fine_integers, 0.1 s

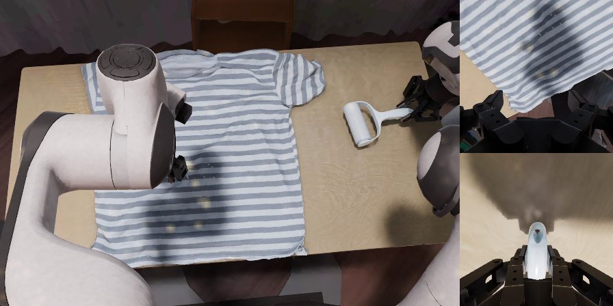R 554 -472 53, -5 35 -94, -98 -18 -1, 25. L 390 173 275, -10 10 -99, -55 -83 -3, 85. Camera 152 43 1004, 33 -3 -94, -10 -100 0
55417,-47236,5286,-22071,18425,3892,2468,39005,17284,27543,-29421,8836,1863,8496

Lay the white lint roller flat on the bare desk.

54580,-47105,6666,-22102,18723,3922,0,39005,17284,27542,-29419,8824,1876,8496
